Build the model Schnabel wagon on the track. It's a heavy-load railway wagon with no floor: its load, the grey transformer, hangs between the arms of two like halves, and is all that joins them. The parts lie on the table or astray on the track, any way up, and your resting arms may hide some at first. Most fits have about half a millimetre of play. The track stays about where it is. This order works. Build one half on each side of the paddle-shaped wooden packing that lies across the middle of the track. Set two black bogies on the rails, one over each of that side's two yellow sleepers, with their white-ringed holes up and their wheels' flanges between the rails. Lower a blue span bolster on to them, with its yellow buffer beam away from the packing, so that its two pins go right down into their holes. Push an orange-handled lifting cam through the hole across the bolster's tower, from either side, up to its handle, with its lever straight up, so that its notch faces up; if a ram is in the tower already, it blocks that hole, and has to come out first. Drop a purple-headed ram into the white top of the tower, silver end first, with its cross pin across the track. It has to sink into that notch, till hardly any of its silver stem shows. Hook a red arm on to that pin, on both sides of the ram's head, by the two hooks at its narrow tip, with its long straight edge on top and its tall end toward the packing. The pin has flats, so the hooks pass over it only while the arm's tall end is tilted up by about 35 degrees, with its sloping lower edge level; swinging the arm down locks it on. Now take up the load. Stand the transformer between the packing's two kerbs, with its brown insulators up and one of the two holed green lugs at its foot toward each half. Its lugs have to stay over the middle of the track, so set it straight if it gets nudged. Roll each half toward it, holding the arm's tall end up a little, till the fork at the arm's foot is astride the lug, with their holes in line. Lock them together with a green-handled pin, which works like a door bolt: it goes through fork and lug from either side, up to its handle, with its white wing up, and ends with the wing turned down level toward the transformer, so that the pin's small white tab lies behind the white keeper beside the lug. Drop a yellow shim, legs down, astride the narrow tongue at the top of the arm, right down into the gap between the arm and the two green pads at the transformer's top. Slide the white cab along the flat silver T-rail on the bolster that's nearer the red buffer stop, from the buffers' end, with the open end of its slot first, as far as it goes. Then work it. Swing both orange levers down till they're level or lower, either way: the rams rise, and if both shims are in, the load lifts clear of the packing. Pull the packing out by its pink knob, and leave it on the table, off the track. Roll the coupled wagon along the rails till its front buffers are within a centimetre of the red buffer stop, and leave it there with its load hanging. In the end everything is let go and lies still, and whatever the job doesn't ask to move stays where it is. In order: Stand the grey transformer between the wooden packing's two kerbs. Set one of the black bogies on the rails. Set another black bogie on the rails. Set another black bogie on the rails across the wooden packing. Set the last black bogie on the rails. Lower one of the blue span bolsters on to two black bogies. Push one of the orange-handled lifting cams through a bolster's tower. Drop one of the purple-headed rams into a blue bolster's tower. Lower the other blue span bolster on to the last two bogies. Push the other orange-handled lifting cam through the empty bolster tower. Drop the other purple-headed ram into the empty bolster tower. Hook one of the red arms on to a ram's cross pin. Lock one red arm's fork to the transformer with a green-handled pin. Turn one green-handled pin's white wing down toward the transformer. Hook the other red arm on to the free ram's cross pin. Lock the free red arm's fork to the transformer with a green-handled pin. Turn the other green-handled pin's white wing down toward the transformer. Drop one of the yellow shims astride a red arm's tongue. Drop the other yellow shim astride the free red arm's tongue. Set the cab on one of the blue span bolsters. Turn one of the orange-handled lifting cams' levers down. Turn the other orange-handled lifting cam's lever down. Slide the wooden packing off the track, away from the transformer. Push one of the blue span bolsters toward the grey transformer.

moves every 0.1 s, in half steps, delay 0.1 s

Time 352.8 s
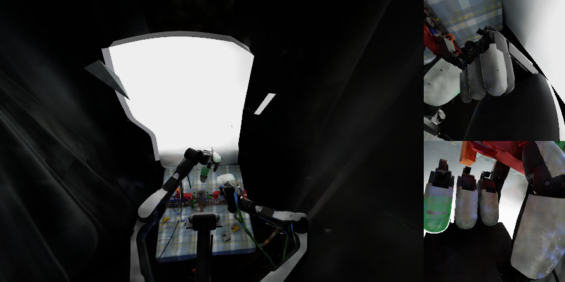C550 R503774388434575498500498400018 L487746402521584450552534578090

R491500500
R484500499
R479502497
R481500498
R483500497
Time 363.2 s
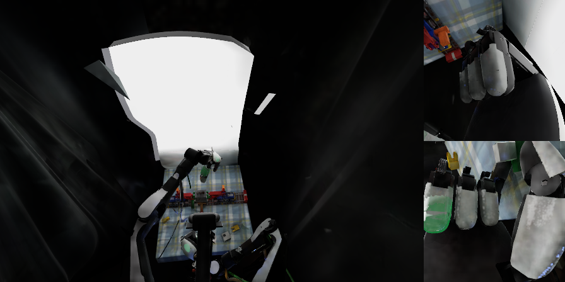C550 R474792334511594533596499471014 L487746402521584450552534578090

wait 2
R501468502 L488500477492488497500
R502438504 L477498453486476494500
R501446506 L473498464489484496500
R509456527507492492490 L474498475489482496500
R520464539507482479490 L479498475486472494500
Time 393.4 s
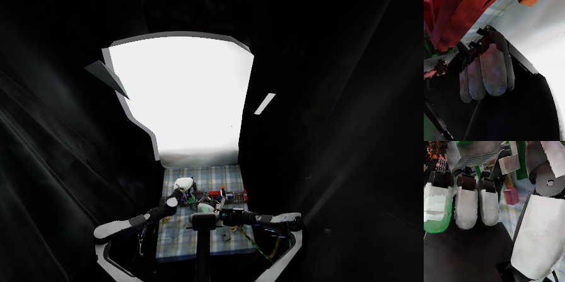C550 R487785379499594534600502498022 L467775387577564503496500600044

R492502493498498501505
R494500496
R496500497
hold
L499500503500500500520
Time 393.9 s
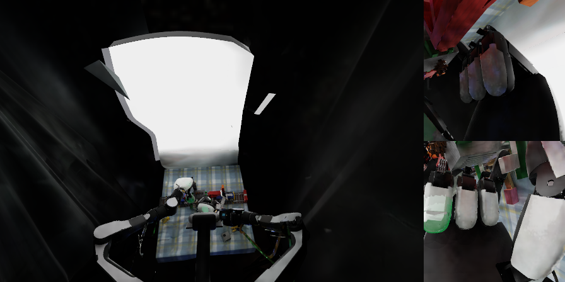C550 R487785378499594534600502498022 L467775387577564503496500600044

L499500503500500500520
L500500500500500500514
L500500500500500500509
L498500501500498500507
L498500501500498500506
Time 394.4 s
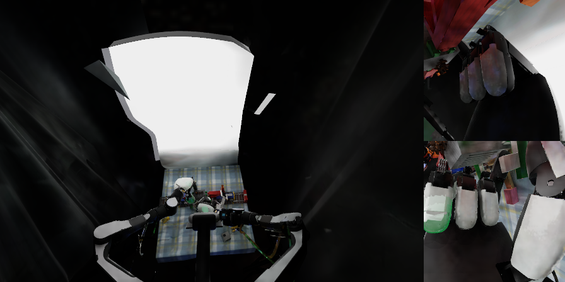C550 R487785378499594534600502498022 L468775387577564503496500600053

L500500500500500500505
L500500500500500500505
hold
R502472490 L501470502
R504446482 L501438502
R521428485503500501505 L486432489506498504500
R547428496504500500505 L465446475511496508500
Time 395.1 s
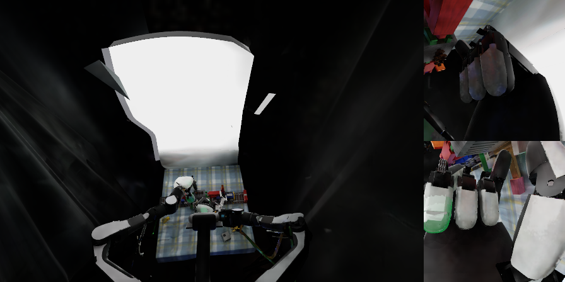C550 R486779374497595531600503500022 L468767386576565503496500600054

R555440504505502497505 L454468467508496512500
R563440513506500499519 L470480466508500516500
R565440514505496502519 L486484467512502521500
R567442518508496503515 L499490467511504521500
R570446528508494503529 L514496466511506521500
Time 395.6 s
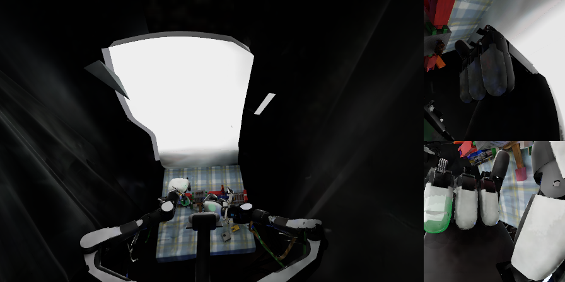C550 R498766374494594533600505504034 L461763378565576509496491600054

R570450532505492506526 L522498469511506521500
R568454538507492505521 L527502469510508520500
R565460550506490508532 L543508465509510522500
R557462556507482510528 L553512462512512530500
R541470569508482512535 L573520463513512527500
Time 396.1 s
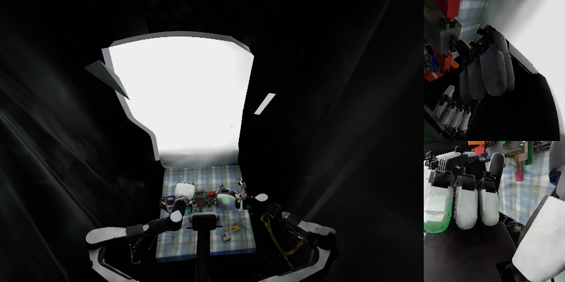C550 R510756381483592534598511516067 L465764372547587516503481598054

R528480578507484510526 L586528466512512523500
R507490559504486509518 L574528474506510517500
R483494555503490505511 L574530483504508512500
R465498560503492505508 L572534493504506512500
R453496563503492505506 L573538495504504512500
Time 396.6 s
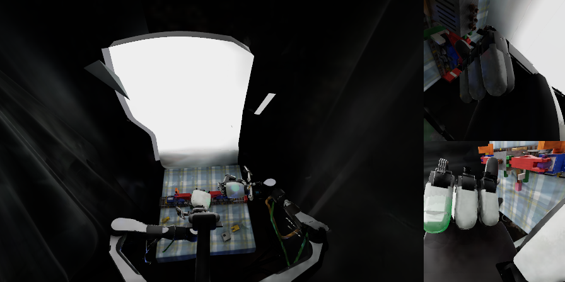C550 R512753396475590536595516526089 L481770368534592519513475596054

R468500538502494504505 L554526491501504506500
R481500516501496502505 L543526496
R493500504 L530528507501500502500
R502500504 L527532509
R504498504 L525526505499500503500
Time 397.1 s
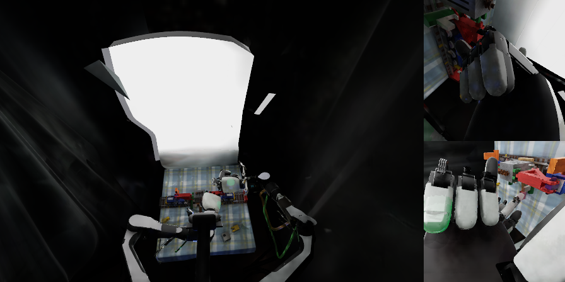C550 R508753401472589535594518529090 L490777368531593519515475596054

R504498503 L512520505
R504498503 L499518507
L492516506
L490516507
L490512507
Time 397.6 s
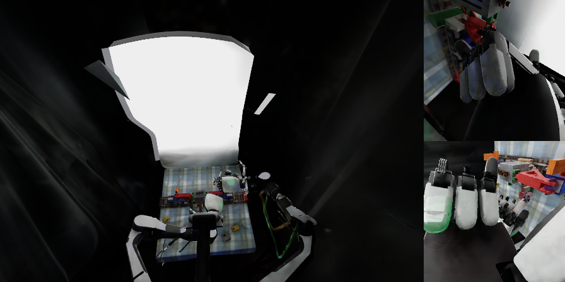C550 R508753401472589535594518529090 L491781369531593519516476596054

L488512508
L488512508
L492506506
L496502504
L497498504
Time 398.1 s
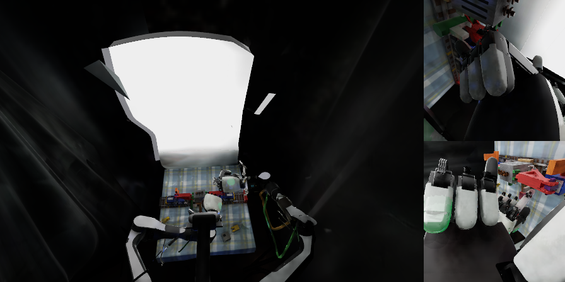C550 R508753401472589535594518529090 L490783370530593519516476596055

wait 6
L493500499
L485500496
L478498496
L476496496
L476496496
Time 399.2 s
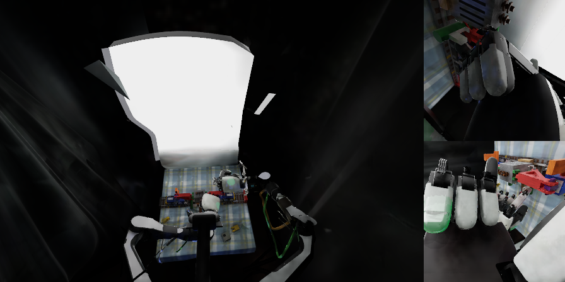C550 R508753401472589535594518529090 L487783370530593519516475596055

L474498497
L474504497
L474506497
L477510498
L480512496
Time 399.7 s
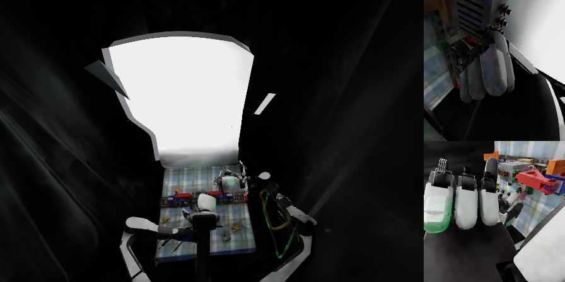C550 R508753401472589535594518529090 L482783370530593520516475595055

L485512496
L487512497
L488512499
L488514499
L491512500
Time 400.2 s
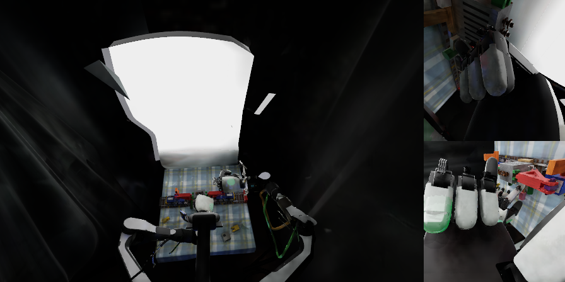C550 R508753401472589535594518529090 L479785369531593519516475596055

L493508499
L496504500
L497504499
L497504499
L497504499
L497504499
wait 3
L507478492
L516452487
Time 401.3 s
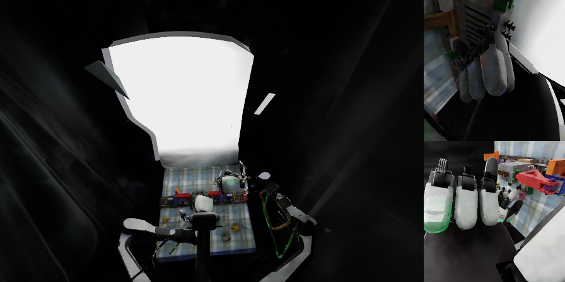C550 R508753401472589535594518529090 L479785369530594519516476596055

L493448481500498496500
L469448482504496489500
L434470484502486486505
L418484487500480482505
L427490492500484487505
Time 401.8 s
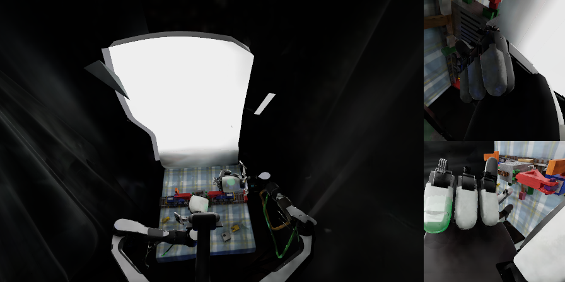C550 R508753401472589535594518529090 L471779364538591519506477597055

L424490491499480485505
L426492490499476480505
L445492494501484488505
L445494494499484489505
L445494492498480479505
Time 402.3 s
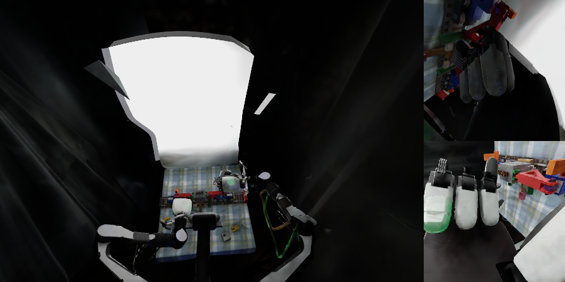C550 R508753401472589535594518529090 L456779362546585524487479597057

L434498488497476477506
L424498491496474479505
L426500490496474479505
L428500491498474479505
L430504490498474479505
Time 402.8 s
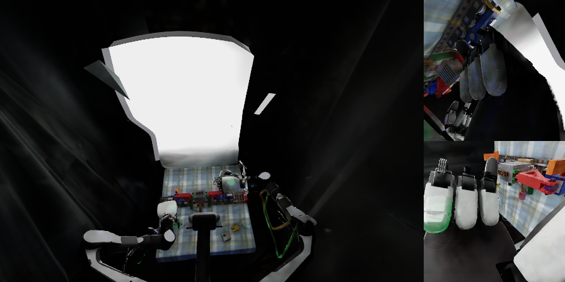C550 R508753401472589535594518529090 L441780360559574533462489592058

L436506492498478483505
L451506495497484490500
L463508498498490492500
L475510499501492493500
L476512496500494496500
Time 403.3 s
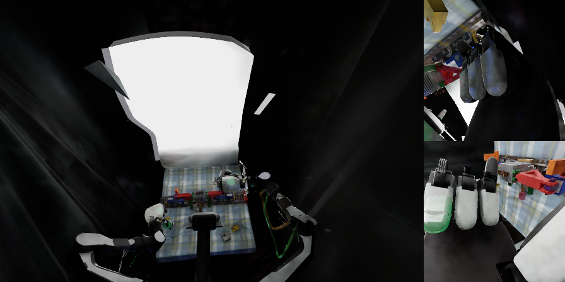C550 R508753401472589535594518529090 L430783358562568540448497585060

L483508497500496496500
L488506499
L491504500501498497500
L493504499500498496500
L491506500500498496500
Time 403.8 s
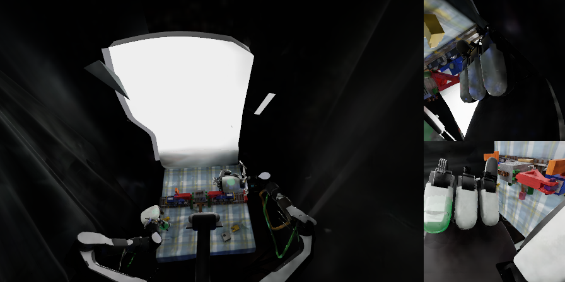C550 R508753401472589535594518529090 L427786357562566542444500583060

L491504500
hold
L503498501
L505496502
L505496502
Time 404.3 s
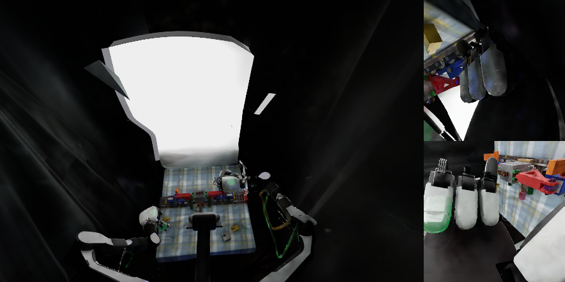C550 R508753401472589535594518529090 L425787357562566542443501582060

L507496501
L507496501
L505496502
L504498503
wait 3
L504498498499500498487
L505496497499500498487
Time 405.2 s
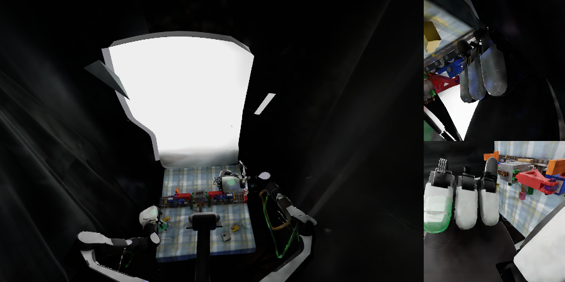C550 R508753401472589535594518529090 L425786357563565542444500583059

L504504500499500498476
L501514502502500499481
L498514501500500500488
L496518497498500501492
L497516499498500501495
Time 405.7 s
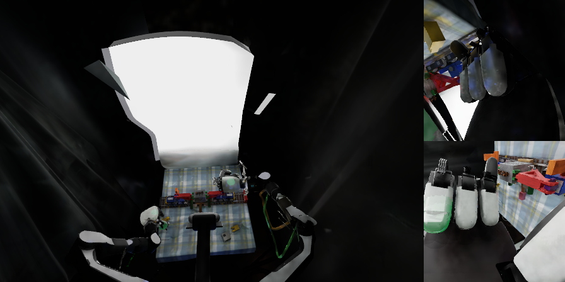C550 R508753401472589535594518529090 L426788357564564542444501583035

L498520496
L499520498
L499520498
L499512498
L498506496
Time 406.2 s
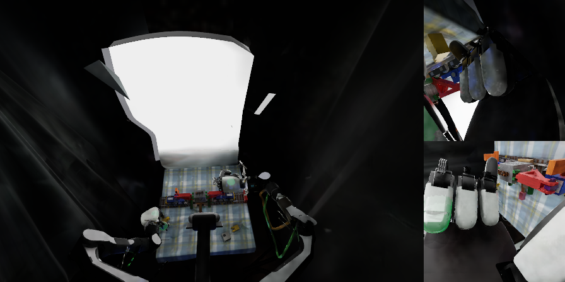C550 R508753401472589535594518529090 L426791357564565542444501583033

L499504498
L497504499
hold
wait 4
L500500500500500500469
L500500500500500500469
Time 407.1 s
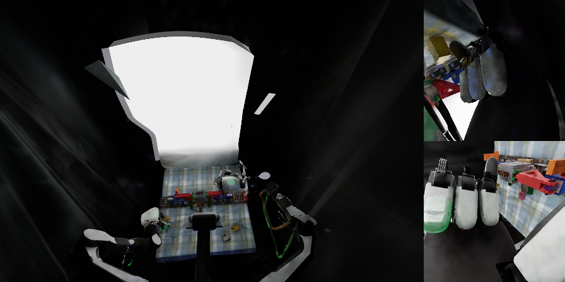C550 R508753401472589535594518529090 L426792357564565542444501583020

L500500500500500500482
L500500500500500500490
L500500500500500500490
L500500500500500500490
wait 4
R491504500499516507500 L502470499
R483506497497532513500 L503440496
R478510491495534512500 L510418506503506501490
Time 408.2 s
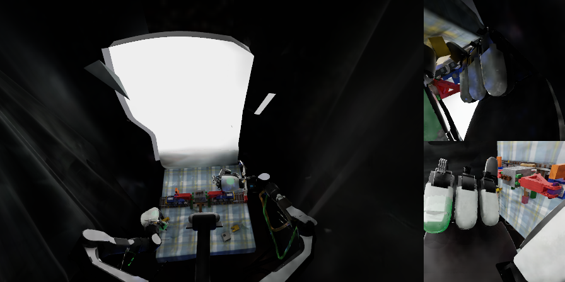C550 R506752402471588539596523519090 L426788356563566541445502583013

R480512487493528508500 L513412516504510504490
R486508494492524506500 L516420519504512504490
R479508495489528505500 L518434522502518508490
R469506495487534506500 L519446524496526513490
R462508490484536504500 L523454524496530515490
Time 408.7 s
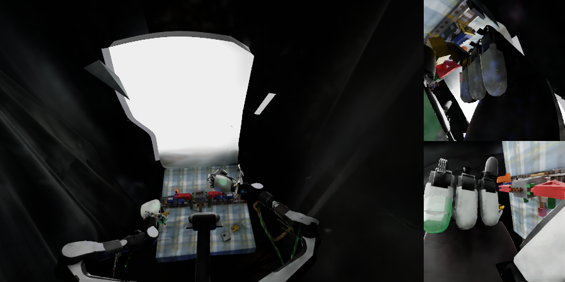C550 R502754402477589540595529492090 L429773359561574529459498591013

R461508488481534503500 L526460525498532514490
R456508488477532498500 L521470521498532514490
R456508488472530494500 L523474520498532514490
R455506491470524490500 L522478518499532516490
R456506493470522488500 L522480518501532515490
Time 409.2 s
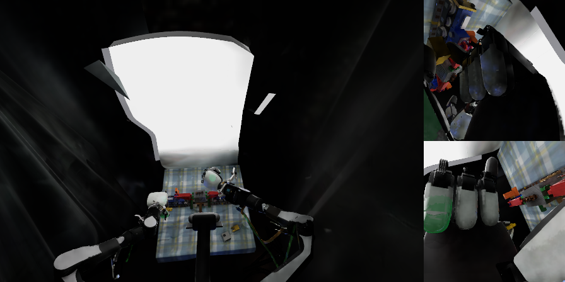C550 R495756401489596527589521459090 L433766363552585510487496599013

R458504496469518482500 L524484517501534515490
R456502497468514480500 L523486515503534514490
R456506493461510484500 L523486515504534516490
R457504495464508482500 L521488514504534516490
R460504495462508483500 L522488513505534515490
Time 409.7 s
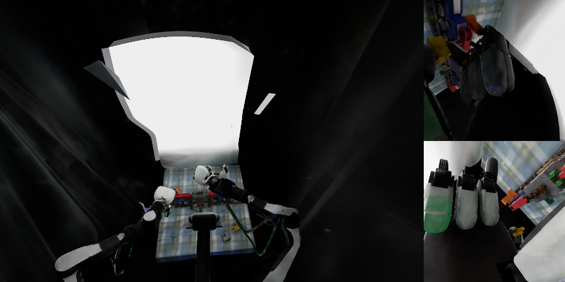C550 R489757401507600499584494446090 L437764367538593498517495598013

R461502497464506482500 L521488514508534516490
R462502496462506483500 L520490513508532516490
R463502498463506485500 L521490512508532516490
R465502497462508487500 L521490512508532516490
R465502497462512492500 L521490512510534515490
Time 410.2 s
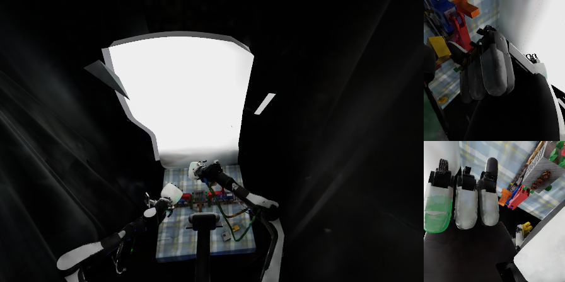C550 R483758401519593468577466446090 L440762369520598496545495589013

R471500496476508496500 L521494512512534514490
R479498497490502498500 L519496511513532516490
R487498496 L517496512513532516490
R495500498 L518496509513532516490
L519496511514532515490
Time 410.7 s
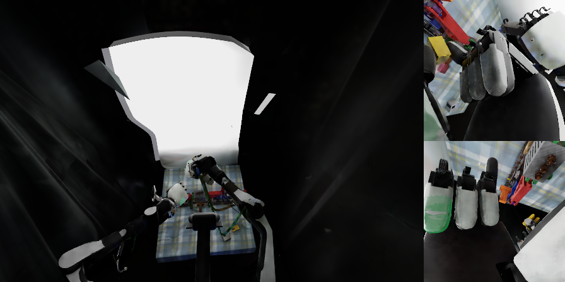C550 R480758401519588457575459448090 L444760373503600504570494572013

L521498510514530515490
L521498510516530514490
L521498510516530514490
L520498513519532515490
L520500513521530514490
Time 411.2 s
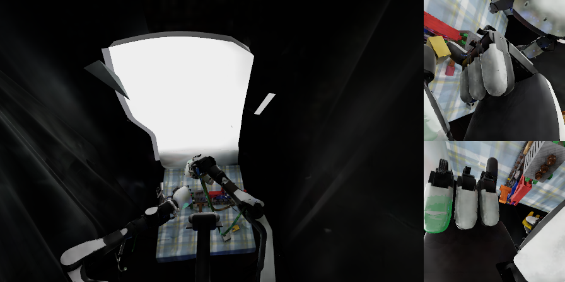C550 R480758401519588457575459448090 L449759376492598520586496550013

L521500514522530513490
L522500513521528512490
L522502513522526509490
L524504513524526508490
L527506513524526508490
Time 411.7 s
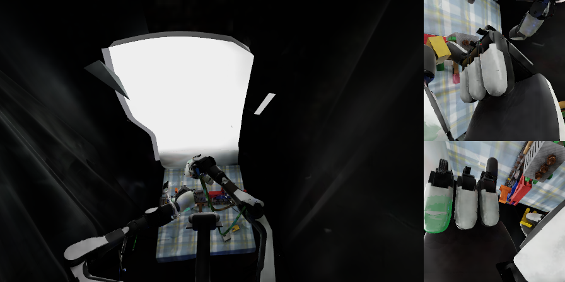C550 R480758401519588457575459448090 L453758380488589544596499526013

L529504517524526508490
L534504523525522505490
L535504525521518503490
L533506522515514499490
L522504513511508499490
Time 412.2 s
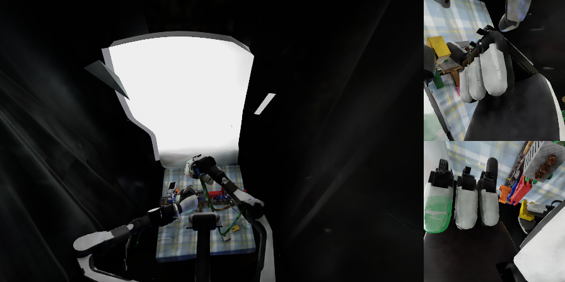C550 R480758401519588457575459448090 L460758385493577563600501509013

L512512505
L507518501
L504520500
L504518500
L503516501
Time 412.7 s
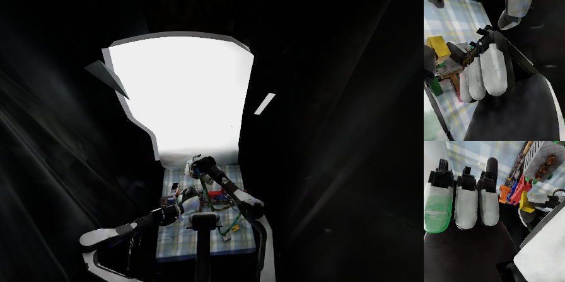C550 R480758401519588457575459448090 L462762386494576564600501508013

L503516501
L503514501
L502510499
L502504499
L502500499
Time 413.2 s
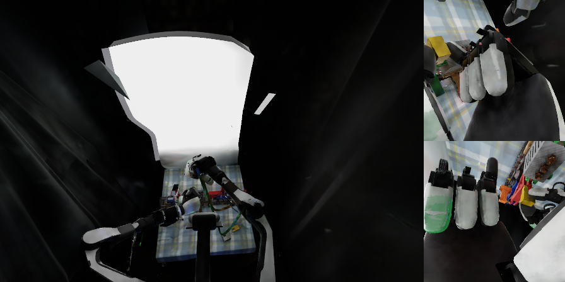C550 R480758401519588457575459448090 L462765386494577564600501508013

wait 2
L503504501
L503508501
L502512499
L499514498
L500514500
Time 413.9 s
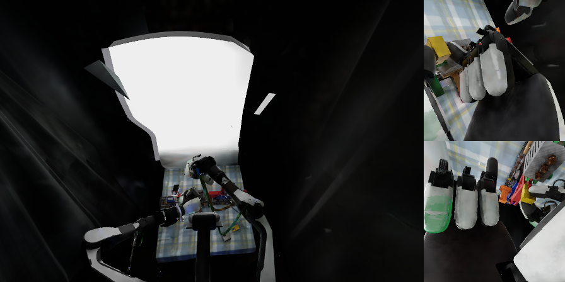C550 R480758401519588457575459448090 L462766386494576564600500508013

L500514500
L500510500
L500506500
hold
hold
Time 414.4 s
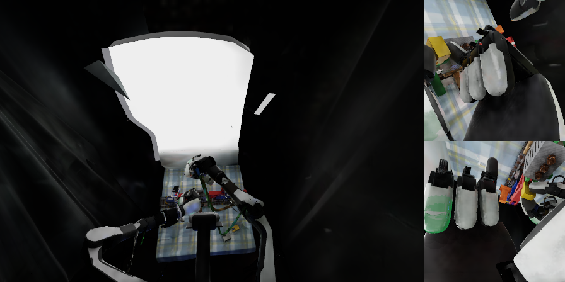C550 R480758401519588457575459448090 L462768386494576564600500508013

hold
L502506499
L500512500
L502516499
L502512499
L502506499
